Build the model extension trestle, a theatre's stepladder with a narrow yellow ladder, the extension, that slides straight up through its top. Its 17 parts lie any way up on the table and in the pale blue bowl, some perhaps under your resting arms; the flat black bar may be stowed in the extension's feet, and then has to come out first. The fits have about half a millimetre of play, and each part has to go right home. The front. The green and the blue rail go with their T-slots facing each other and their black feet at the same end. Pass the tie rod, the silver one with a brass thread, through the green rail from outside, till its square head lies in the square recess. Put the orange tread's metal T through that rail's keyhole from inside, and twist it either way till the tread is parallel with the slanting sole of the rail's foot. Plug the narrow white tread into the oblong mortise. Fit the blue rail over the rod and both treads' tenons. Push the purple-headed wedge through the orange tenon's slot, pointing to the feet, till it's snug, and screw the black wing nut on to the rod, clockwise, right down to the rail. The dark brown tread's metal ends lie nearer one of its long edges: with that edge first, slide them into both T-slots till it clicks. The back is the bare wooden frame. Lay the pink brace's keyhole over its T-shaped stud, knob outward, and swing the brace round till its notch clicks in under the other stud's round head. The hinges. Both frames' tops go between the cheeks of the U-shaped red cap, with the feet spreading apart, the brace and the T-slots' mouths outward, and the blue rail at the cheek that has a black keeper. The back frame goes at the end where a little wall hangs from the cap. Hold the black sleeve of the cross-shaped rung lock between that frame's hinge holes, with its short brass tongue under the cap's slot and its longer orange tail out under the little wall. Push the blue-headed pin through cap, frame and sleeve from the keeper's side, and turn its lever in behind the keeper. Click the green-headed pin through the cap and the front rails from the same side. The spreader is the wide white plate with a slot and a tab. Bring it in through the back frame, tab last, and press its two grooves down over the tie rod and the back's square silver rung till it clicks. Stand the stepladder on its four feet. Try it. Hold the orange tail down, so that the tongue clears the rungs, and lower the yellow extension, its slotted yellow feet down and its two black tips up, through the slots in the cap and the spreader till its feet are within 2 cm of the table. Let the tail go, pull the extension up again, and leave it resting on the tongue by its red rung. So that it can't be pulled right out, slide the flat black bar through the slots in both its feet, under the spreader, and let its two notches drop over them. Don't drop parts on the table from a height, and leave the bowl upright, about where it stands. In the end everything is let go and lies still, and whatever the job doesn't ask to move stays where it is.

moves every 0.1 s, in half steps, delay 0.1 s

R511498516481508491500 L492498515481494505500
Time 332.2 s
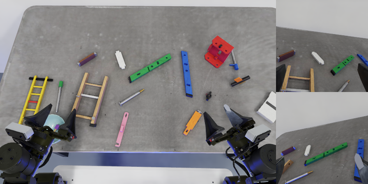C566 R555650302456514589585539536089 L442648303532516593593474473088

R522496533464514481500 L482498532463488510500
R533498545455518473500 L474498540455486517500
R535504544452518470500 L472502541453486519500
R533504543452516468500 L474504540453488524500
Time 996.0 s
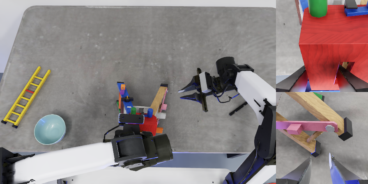C566 R538684329419558498497500600022 L494664283495589545599509495034

R497490497498500507500 L520444499521490486490
R495490497498500507500 L520448505523490485490
R497490497498500507500 L520454519524490483490
R497490497500500506500 L519460530524490483490
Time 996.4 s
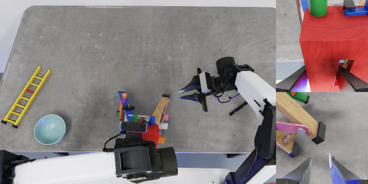C566 R538684329419558498497500600022 L495660277494590543599510494034

R497490497500500506500 L516464537524490483490
R496492499500500506500 L516464537524492483490
R495492497498500507500 L518464536525492485490
R497492497498500507500 L518464536525492485490
R497490497498500507500 L516464537525492485490
R497490497498500507500 L516464537525492485490
R497490497498500507500 L516466537525492485490
R495490497500500506500 L516464537525492485490
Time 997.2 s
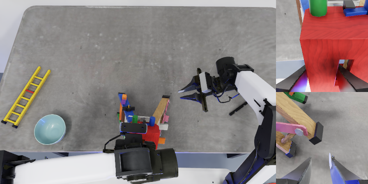C566 R538684328419558498497500600022 L495660277494590543599509494034

R496490499500500506500 L518464536525492485490
R498490499500500506500 L516466537525492485490
R497490497498500507500 L516466537525492485490
R495490497498500507500 L516466537525492485490
R495490497500500506500 L516466537524492483490
R497490497500500506500 L516466537524492483490
R497490497498500507500 L513466534523492487490
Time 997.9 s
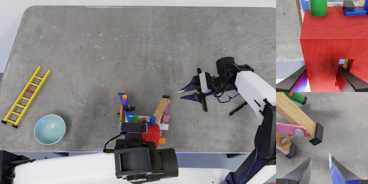C566 R538684329419558498497500600022 L496660277496590544600507495034

R497490497498500507500 L511468532522492490490
R495490497500500506500 L509470533522494490490
R496490499500500506500 L511472532522494490490
R498490499500500506500 L512472534522494490490
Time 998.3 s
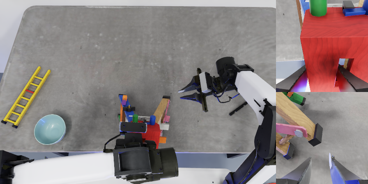C566 R538684329419558498497500600022 L496659278496590544600507496034

R497490497498500507500 L512472534522494490490
R497490497498500507500 L511472532522494490490
R497490497498500507500 L511472532522494490490
R496490499500500506500 L511472532522494490490
R496490499500500506500 L512462551522494490508
R496490499500500506500 L511452570522494490500
R497490497498500507500 L510450582522494490500
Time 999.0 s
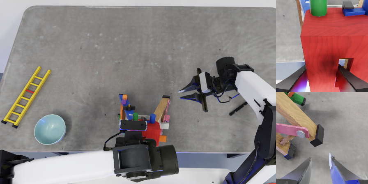C566 R538684328419558498497500600022 L496656282497589546600505498034

R497490497498500507500 L508460573517498495500
R496490499500500506500 L509470570513500496500
R496490499500500506500 L509472570513498496500
R496490499500500506500 L510480551511498495500
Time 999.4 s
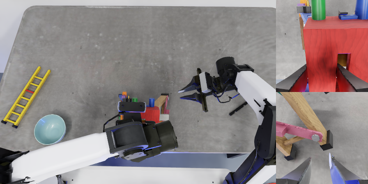C566 R538684328419558498497500600022 L496652294497587549600504498034

R497490497500500506500 L510484545511498495500
R497490497498500507500 L508486545509498495500
R498492499 L510488543509496495500
R498494499 L509490539509498495500
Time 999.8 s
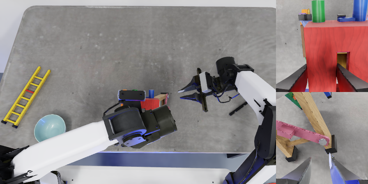C566 R538683328418557498497500600022 L496650299498587550600504497034

R498494499 L510492535507498496500
R498494499 L510494535507496496500
R498494499 L509496526507496496500
R498494499 L509498525505498496500
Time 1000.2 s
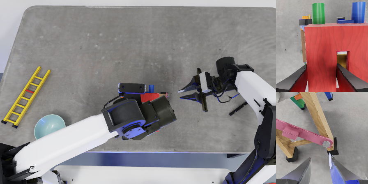C566 R538683328418557498497500600022 L496650302498586551600504498034

R499494498 L509498526505498496500
L507500527505498496500
L508500521
L508500514
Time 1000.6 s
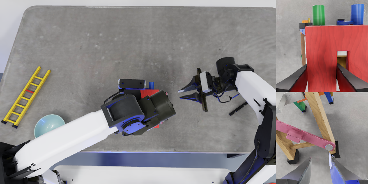C566 R538683328417556497497501600022 L497649306499586552600503498034

L507502510
L507502509
L507502509
L507502509
L507502509
L507502509
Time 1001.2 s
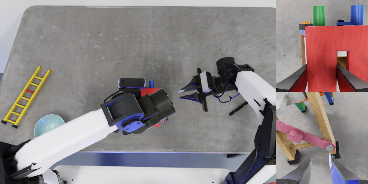C566 R538683328417555497498501600022 L497649306499585552600503498034

L506502507
L505502503
L504502499
L504502499
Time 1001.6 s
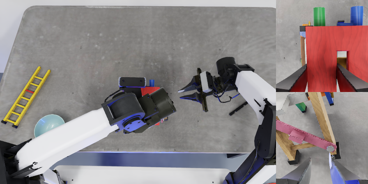C566 R538683328417555497498501600022 L497649307498585553600503498034

L503502497
L503502497
L503502497
L503502497
L503502497
L503502497
hold
L502500514
L502500529
L501500539
L501500539
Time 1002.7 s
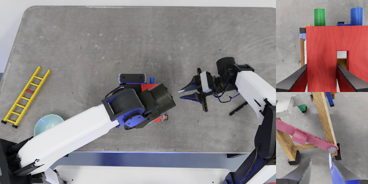C566 R538683328417555497498501600022 L497650313499585553600502499034

L501502539
L499502540
L498504536
L498504532
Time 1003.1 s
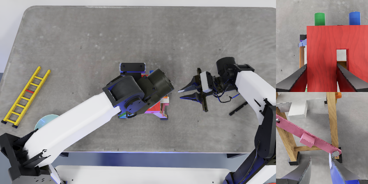C566 R538683328417555497498501600022 L498650320499584553600501500034

L498502517
L498502515
L498502515
L497504511
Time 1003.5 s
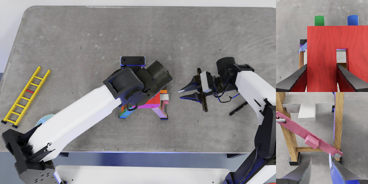C566 R538683328417555497498501600022 L498651325499584554600501500034

L496504509
L496502509
L496502509
L496502509
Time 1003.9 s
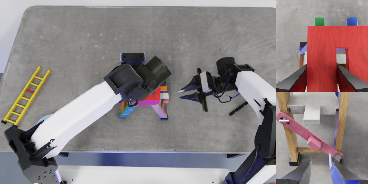C566 R538683328417555497498501600022 L498652327500584554600501499034

L496502509
L495502505
L494502502
L494502502
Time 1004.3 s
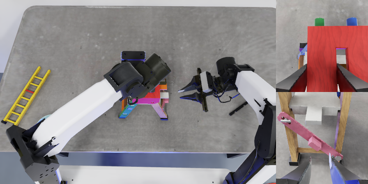C566 R538683328417555497498501600022 L498652328500585553600501498034

L494502502
L494502502
L494502502
L494502502
L494502500
L494502500
L496500501
L496500501
L496502501
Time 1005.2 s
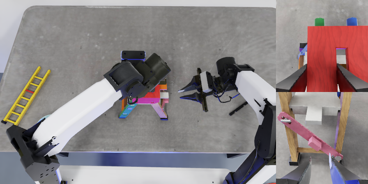C566 R538683328417555497498501600022 L498652328500585553600501498034

L496502499
L496502499
L496502499
L496502499
L496502499
L496502499
L496502499
L496500501
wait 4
L498498499500498500490
L497494497
L497494497500498500514
L498494499500500500506
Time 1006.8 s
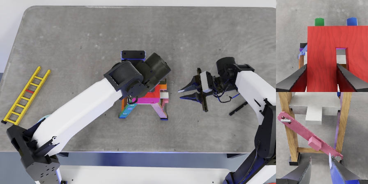C566 R538683328417555497498501600022 L497652328499586552600503498039

L500494500
L504490501
L504490501
L504490501
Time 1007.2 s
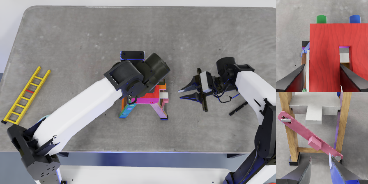C566 R538683328417555497498501600022 L497652327498586551600503498039

L504490501
L504466486
L505442472
L493432469501494498500
L480438472499486498500
L445476503496466493500
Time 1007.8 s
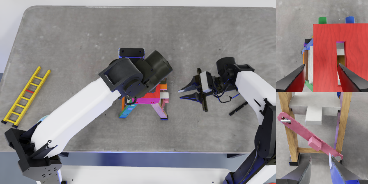C566 R538683328417555497498501600022 L495642323498586551600502501039

L420506526493452490500
L407524540492444486500
L413528537493444481500
L414530534495444481508
